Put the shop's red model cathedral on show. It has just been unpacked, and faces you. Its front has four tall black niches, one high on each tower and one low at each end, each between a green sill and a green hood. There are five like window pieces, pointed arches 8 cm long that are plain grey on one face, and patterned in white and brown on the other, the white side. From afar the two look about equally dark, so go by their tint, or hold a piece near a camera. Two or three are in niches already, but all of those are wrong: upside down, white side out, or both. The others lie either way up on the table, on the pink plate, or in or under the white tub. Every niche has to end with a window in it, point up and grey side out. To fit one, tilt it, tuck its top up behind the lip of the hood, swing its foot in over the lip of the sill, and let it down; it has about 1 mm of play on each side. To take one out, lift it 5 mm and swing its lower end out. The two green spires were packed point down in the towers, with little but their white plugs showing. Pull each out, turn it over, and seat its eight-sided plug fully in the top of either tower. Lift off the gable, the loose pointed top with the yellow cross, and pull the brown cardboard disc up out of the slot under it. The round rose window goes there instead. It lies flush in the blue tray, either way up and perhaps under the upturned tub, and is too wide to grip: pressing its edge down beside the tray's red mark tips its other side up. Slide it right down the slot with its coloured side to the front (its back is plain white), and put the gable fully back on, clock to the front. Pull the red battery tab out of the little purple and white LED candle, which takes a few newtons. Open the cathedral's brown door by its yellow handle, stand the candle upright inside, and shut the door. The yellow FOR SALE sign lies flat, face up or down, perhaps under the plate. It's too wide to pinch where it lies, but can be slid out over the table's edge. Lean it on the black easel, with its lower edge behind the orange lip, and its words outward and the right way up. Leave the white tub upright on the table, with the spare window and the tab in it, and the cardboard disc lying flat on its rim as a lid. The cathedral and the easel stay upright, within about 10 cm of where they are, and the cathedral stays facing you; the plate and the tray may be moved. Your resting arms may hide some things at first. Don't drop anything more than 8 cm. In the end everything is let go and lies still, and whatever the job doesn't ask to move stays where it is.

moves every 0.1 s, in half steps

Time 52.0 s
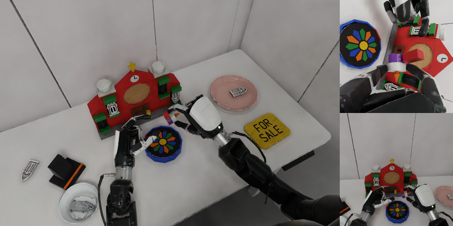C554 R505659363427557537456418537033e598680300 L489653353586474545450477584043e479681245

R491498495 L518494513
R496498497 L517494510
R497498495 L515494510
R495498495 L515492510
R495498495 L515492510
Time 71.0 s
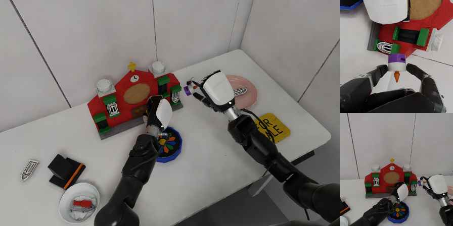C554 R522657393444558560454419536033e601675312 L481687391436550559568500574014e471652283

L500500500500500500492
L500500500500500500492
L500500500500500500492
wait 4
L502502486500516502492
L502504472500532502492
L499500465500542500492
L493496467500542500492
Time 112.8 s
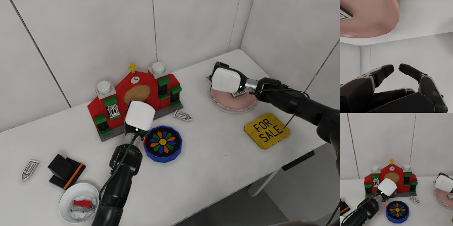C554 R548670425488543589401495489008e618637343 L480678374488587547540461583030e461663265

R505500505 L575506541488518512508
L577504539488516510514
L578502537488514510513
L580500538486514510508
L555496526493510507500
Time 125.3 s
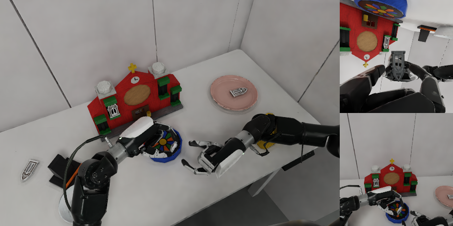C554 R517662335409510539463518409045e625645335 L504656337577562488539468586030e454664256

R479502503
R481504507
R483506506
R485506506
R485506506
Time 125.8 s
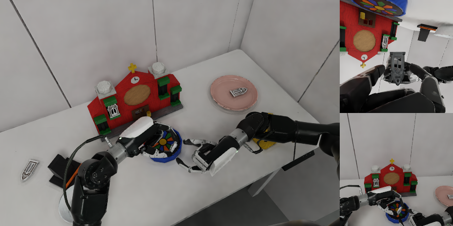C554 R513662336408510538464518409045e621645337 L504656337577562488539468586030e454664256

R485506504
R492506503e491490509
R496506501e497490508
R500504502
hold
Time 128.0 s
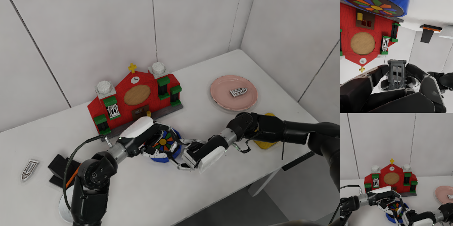C554 R506664339409509541461518410031e614647338 L504656337577562488539468586030e454664256

R498500500502500500495
R498500500502500500495
R500502500500500500495
R500500502500500500505
hold
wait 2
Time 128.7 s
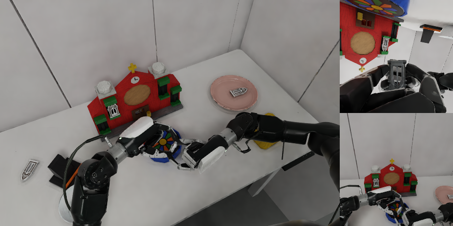C554 R506664339409509541461518410031e614647338 L504656337577562488539468586030e454664256

R500500502500500500490 L500500500500500500529
L500500500500500500529
L485490504500500500517
L473480504500500500505
R501500496 L469476506
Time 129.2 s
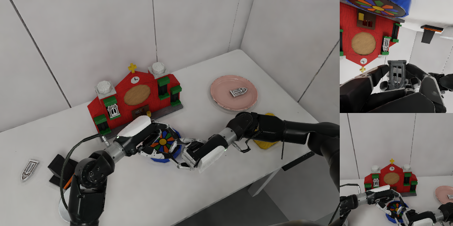C554 R506664340409509541461518410031e614647338 L502655337578562488539468586046e453662256

L471478506
L477482505
L481486503
L483486504
L486488502
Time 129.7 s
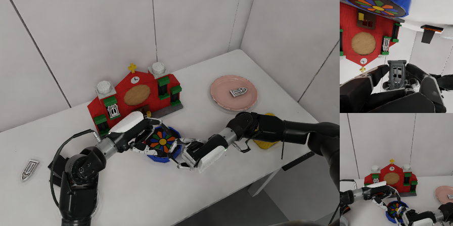C554 R506664340409509541461518410031e614647338 L498651338578562488539468586046e450660257

L486488502
L486488502
L490492503
L494494501
hold
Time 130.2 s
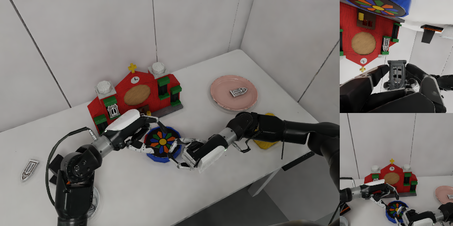C554 R506664340409509541461518410031e614647338 L496650338578562488539468586046e449658258

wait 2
R505510523494510497490 L475496519502490502500
R510522546487518492490 L452494538503478505500
R514532561483522490490 L437494548505472505500
R515534565484522488490 L433490545505470505500
R517534567484524488490 L431490543503470505500
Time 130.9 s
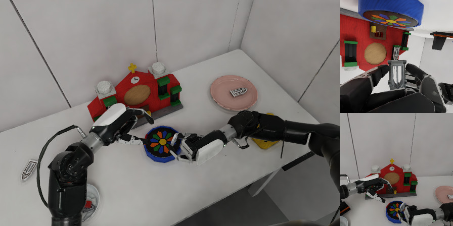C554 R507669349416518551451512414031e615647338 L485649346576565503525467591046e448656258

R517532565485524490490 L432490541503472505500
R515532563485522490490 L430490539504472503500
R514534561483522490490 L428490536504472503500
R512532560483522490490 L428490534504472503500
R514530561483522492490 L427492532504472503500
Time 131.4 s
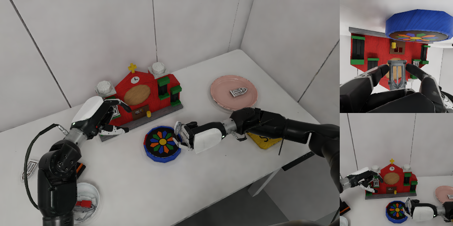C554 R511676364428531562437506423031e615648338 L468647355571567522505464593046e446654258

R514528559483522492490 L425492528502470502500
R512528558485522492490 L424494526502470502500
R512530558485522490490 L422494521502472502500
R512530558483522492490 L421496519502472500500
R512526556485522492490 L421498517500470500500
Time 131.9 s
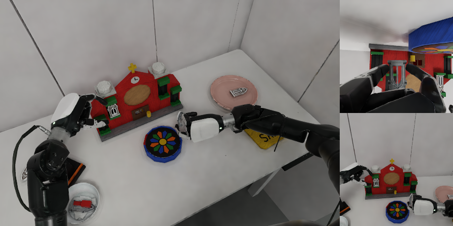C554 R515683377442544569424502435031e613648338 L451646360563568538483463592046e444653258

R510526556485522492490 L422500511500470500500
R511524554483522492490 L422502507500470500500
R509522552485522494490 L422502507498472500500
R505518547485520494490 L421508503498472498500
R500516540481520493490e477482517 L421508499498470498500e505504505
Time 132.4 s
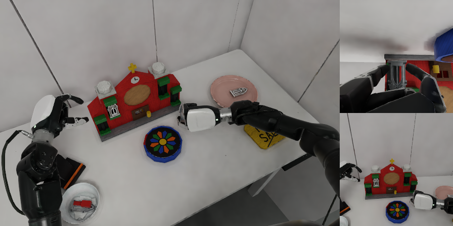C554 R517688388456554572415500448031e610648339 L435647362554568550465464587046e443652258

R499512538481518491490e477478521 L424510495498470498500e509506505
R493506535493508493490 L430516492497472495500
R485504534 L435526491495474495500
R480504529 L435528489495474495500
R484502516 L434530485495472495500e515512508
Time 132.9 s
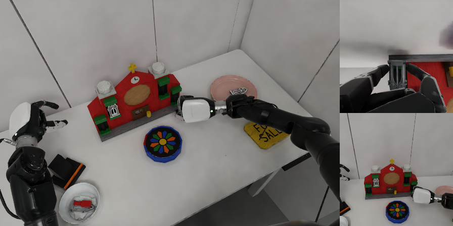C554 R515689397464561571410499456031e602645342 L414650359539569560443467575046e443652258

R491498507e488482512 L432532480493472495500e519514511
Re498482512 L442534480493474491500
L450542479491474491500
R504500503 L449546475491474493500
R504498503 L453544477493476493500e524514516
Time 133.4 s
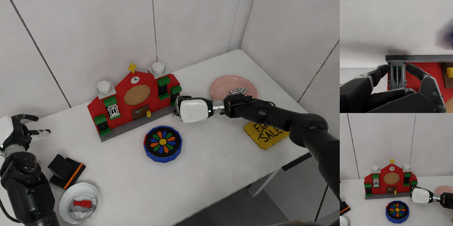C554 R514690396464561570411499455031e601643344 L399657353528572563426474562046e446654259

L454544471491476493500e533518525
L461548472491476489500
L471548476491478489500
L472552472490478488500
Re499488508 L472554468490476488500
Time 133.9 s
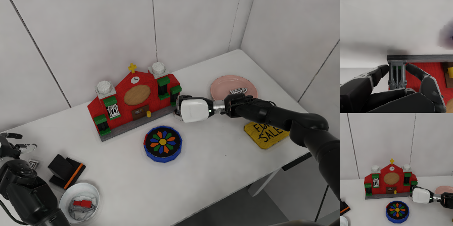C554 R514690396464562570411498455031e601643344 L386668344517577561413483546046e452656264

Re497486508 L478550473490478488500
L484552471490478486500
L486554472488478488500
L491548477490482488500
L500544486488482488500
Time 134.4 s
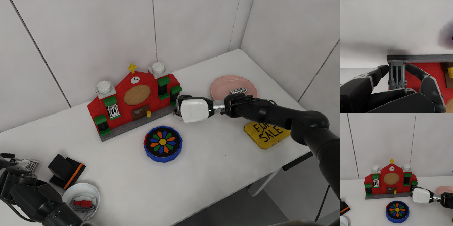C554 R515690397464561570411499455031e601642345 L379679334511584554405493530046e458656270

L504538488485482490500
L512528500491486491500
L515518510495492493500
L512516516
L508514517
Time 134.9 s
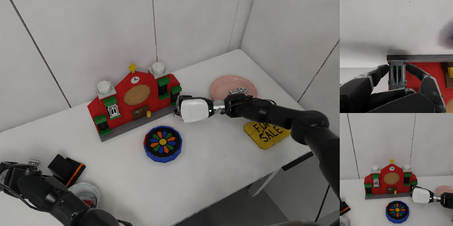C554 R515690397464561570411499455031e601641345 L380685332510587548402500521046e462652277

L506514515e513486522
Re497490506 L506516513e515484522
Re497490506 L511512522
L513512522
L508512515
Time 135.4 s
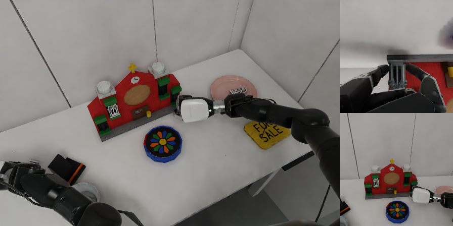C554 R514689397464561570411499455031e601640345 L380689334510587548402500520047e463650280

L505508509
L505504505e509492511
Le509492511
L505498509
L507498511
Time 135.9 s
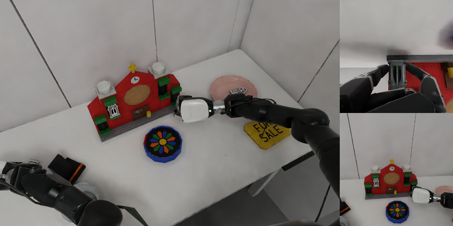C554 R514690397464561570411499455031e601640345 L380690334511587548402501520047e464649281

L503498507
L504500503
hold
hold
hold
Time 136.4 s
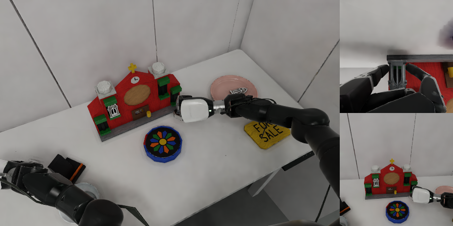C554 R514690397464561570411499455031e600640345 L381690335511587548402501521047e464649281

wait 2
R495500509498500498490
R487502518
R482498526496498497490
R479500523
R483490518502500500490
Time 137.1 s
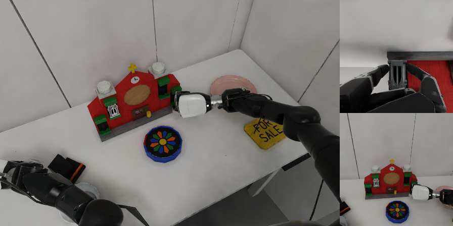C554 R513689402465562570411500455031e595639346 L381690335511587548402501521047e464649281

R492480513506502503490
R497480506507500505490
R499482506511498506490
R498492512521500511490
R494502513530498516490
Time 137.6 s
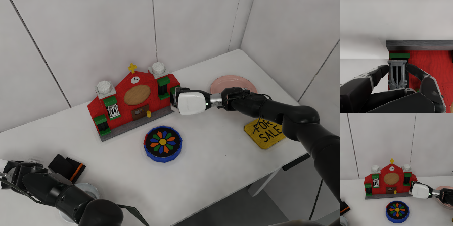C554 R511685404461551576411500455031e593639346 L381690335511587548402501521047e464649281

R492508515533500521490
R488512514536500519490
R491516509520502513490
R493520503503502505490
R496514501498502500517
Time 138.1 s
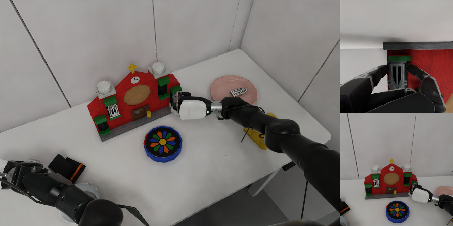C554 R510686406454531583412498453031e583647342 L381690335511587548402501521047e464649281

R497508504498504498517
R503510496495504495521
R506510485491498493515
R489508476493496495510
R470506471496496497505
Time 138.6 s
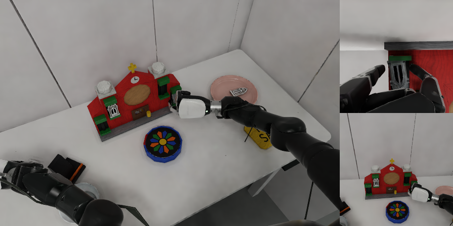C554 R509686406458535584410498456045e588646342 L381690335511587548402501521047e464649281

R486504484
R511504495
R524506485
R528504476e564516491
R523506465e562520487
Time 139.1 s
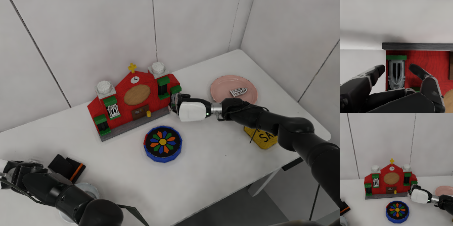C554 R510686403457535583411501454045e593646342 L381690335511587548402501521047e464649281

R520504471
R516506476
R515506480
R513506482
R511506481
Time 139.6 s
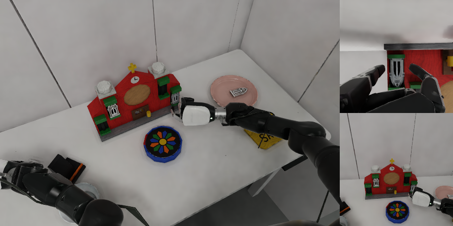C554 R513686397457535583411498454045e601649340 L381690335511587548402501521047e464649281

R510506483
R508508483500500498500e518516484
R508508489e512516486
R505506495
R503506496
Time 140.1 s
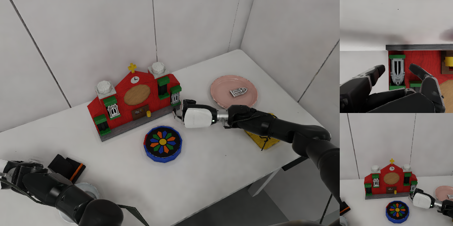C554 R515686396457535583411498455045e604650339 L381690335511587548402501521047e464649281

R501506496
R501506496
R500506498
R500504498
hold
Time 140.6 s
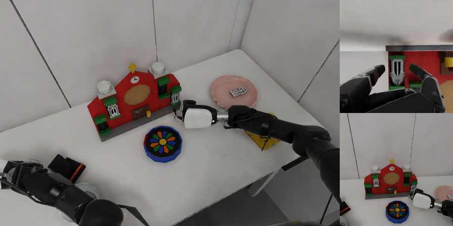C554 R515686395457536583411499454045e604650339 L381690335511587548402501521047e464649281

hold
hold
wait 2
L499506506
L499514510502500500500
L498518512
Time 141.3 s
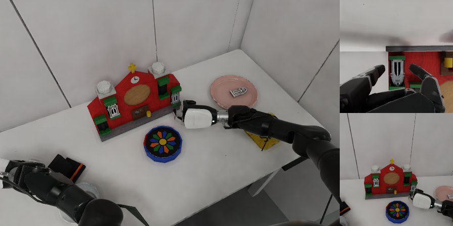C554 R515687395457536583411499454045e604650339 L381691336510587549402500521047e464649282

L501516510
L497510508502498500500e499484510
L495504505e500482512
L501502508504498499485
L503504507502500498485
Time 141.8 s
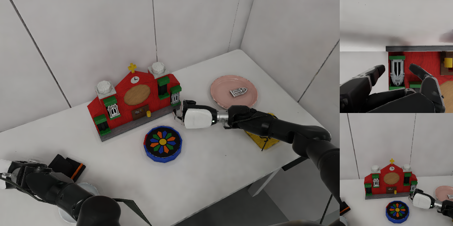C554 R515687395457536583411499454045e604650339 L381694337509587549402499520046e463646283

L502508502500500500492
L500510500
L498506500500500500484
L498504500500500500484
L500504500502500498492
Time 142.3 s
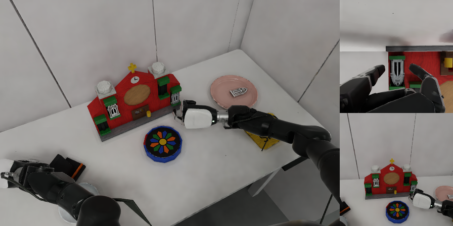C554 R515687395457536583411499454045e604650339 L381695338509587549402499520031e463646283

L500504500500500498492
L500502498500500498492e501494506
hold
hold
hold
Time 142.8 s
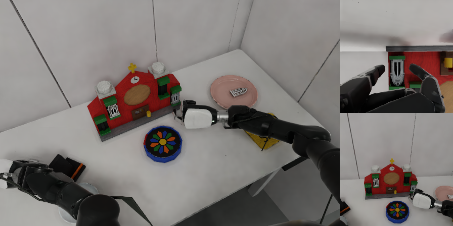C554 R515687395457536583411499454045e604651338 L381695338510586550402499520031e463646283

hold
hold
R487496492488504510500 L500476500
R474490484475508521500 L502452500
R465484475470508528500 L507444505512510498490
R462484468470506528500 L512444512527520494490
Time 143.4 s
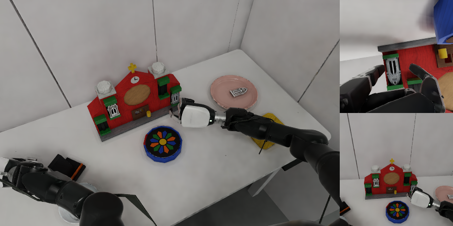C554 R511684393456542579410481460046e603653336 L382688339515583554403501525031e465646284

R464486469468504526500 L521448511531526494490
R466484469468504526500 L526454504529524494490
R466482469470504526500 L537454507529524496490
R466484469468504526500 L545452510529524496490
R470488469468504526500 L553452512529524496490
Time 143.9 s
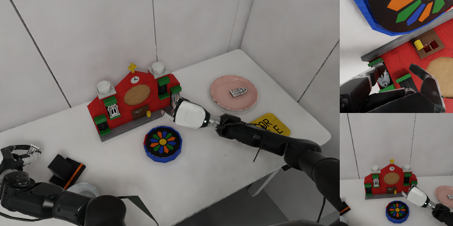C554 R503680386449551569416454472046e600659332 L391675342532565569411496545031e467648284

R472488470468504524500 L555454510529524496490
R481494477480502515500 L538472505516516498490
R483494479480502515500 L540474504516514498490
R483492479473502518500 L552464505523520497490e514528486
R486494482478502515500 L546472506518516499490e511530481
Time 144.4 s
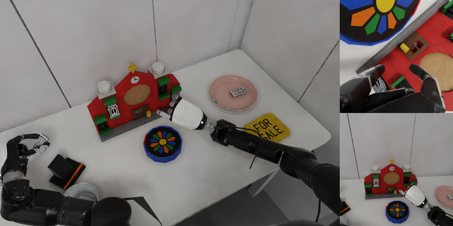C554 R498678381443557559423437485046e597663328 L402664345546548575419487558031e470651283

R487496480478502513500 L547486499512516498490
R487496478473502516500 L559480498517520494490
R489496480478500513500 L551478499517516496490
R489498480478500513500 L553478499517516496490e515534478
R491498480474502514500e490522472 L561474499519518495490e516540472
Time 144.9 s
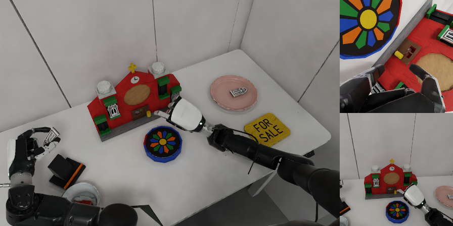C554 R496677377437560549430428499046e596667324 L414656346558533574428479566031e473656281

R490498482478502513500e489522474 L555492494510518497490
R493500481476502515500 L556494492513516494490
R495500481474502514500 L566482493517518492490
R495500481476500513500 L563480497517518492490e521532477
R495498481476498513500 L565484497518518490490e521538469
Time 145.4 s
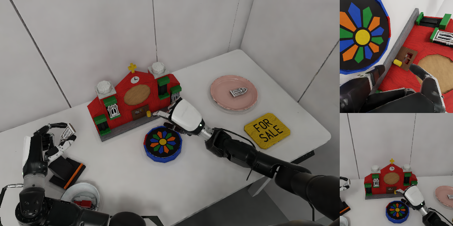C554 R494677373431562537438423515046e594671319 L429650345572518567438472573031e478661277

R497498481474500512500 L568496491513518492490
R496498483476500511500 L560498488511514491490
R497498481476500513500 L568492491514516488490e529528478
R497498479474498514500 L574484492516520486490e530532472
R499498482476498513500 L570498490512518490490
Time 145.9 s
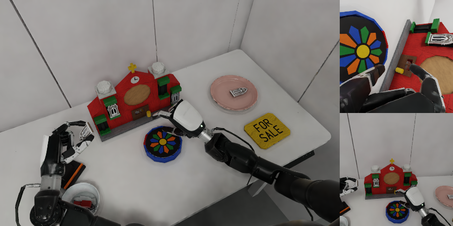C554 R494676369425561525446421529046e594673315 L443646343581503559446467577031e483667272

R501496480476498511500 L568500487512516488490
R501494480474498512500 L574492488516518484490
R501492482476496513500 L574488492514518484490e536526473
R501492480476496513500 L574488492514516484490e535530465
R503490480476496513500 L576498489510516485490
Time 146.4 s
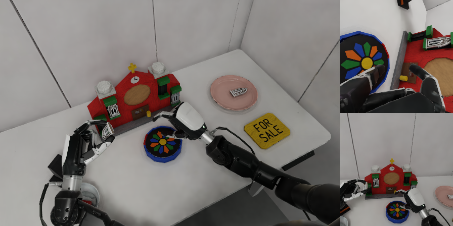C554 R494675364418557509452424545046e595676311 L461642340588485544453462580031e492672268

R503488480478496515500 L573500486510516485490
R503486480478494515500 L574490488512516484490
R503484480478494513500 L578484489514518484490e542518474
R503482480478494513500 L580482489514518484490e539520465
R502488488486496510500e507502497 L549502493505510493490e521518469
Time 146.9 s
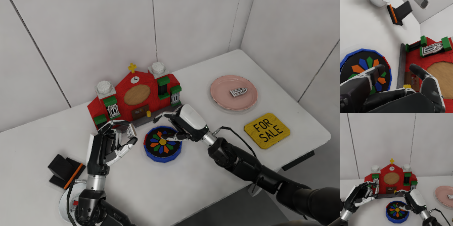C554 R494671360412548495458429556046e595677308 L478638337591469529460458582031e501676264

R503496496495500503500e504500501 L519508497e505514477
Re502498502 L502504500e491512479
Re502500502 L498504500e485512480
R503494494491498505500 L527496494505506497490
R503494494491498505500e502500498 L525496491505506497490e505510480
